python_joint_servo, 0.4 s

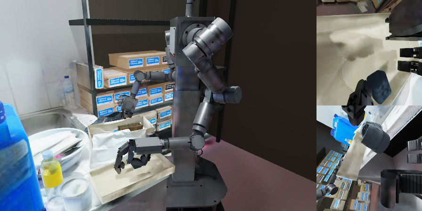R joints -98 105 -107 100 165 73 100, 399 -155 44, 22 98 0, 14 -3 99, 113, tips -60 -33 151, -97 -161 147, -73 -182 144, -6 -90 64. L joints -48 -115 -128 89 -140 -63 -26, 284 418 31, 15 -10 -98, 84 53 7, 79, tips -58 68 138, -73 154 130, -53 183 130, -11 105 32. Torso joints 123. Base. Camera 221 1184 581, -5 -94 -34, -100 5 0
right.servo_j([-1.719, 1.837, -1.876, 1.749, 2.874, 1.268, 1.750])
right.gripper.move(0.113)
right.move_thumb(-0.060, -0.033, 0.151)
right.move_index(-0.097, -0.161, 0.147)
right.move_middle(-0.073, -0.182, 0.144)
right.move_ring(-0.006, -0.090, 0.064)
left.servo_j([-0.831, -1.998, -2.232, 1.561, -2.435, -1.104, -0.462])
left.gripper.move(0.079)
left.move_thumb(-0.058, 0.068, 0.138)
left.move_index(-0.073, 0.154, 0.130)
left.move_middle(-0.053, 0.183, 0.130)
left.move_ring(-0.011, 0.105, 0.032)
torso.move(0.123)
base.move(0.000, 0.000, 0.000)

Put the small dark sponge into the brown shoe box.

right.move_thumb(-0.060, -0.034, 0.151)
right.move_index(-0.097, -0.162, 0.147)
left.servo_j([-0.829, -1.990, -2.226, 1.565, -2.439, -1.095, -0.464])
left.gripper.move(0.080)
left.move_index(-0.073, 0.153, 0.129)
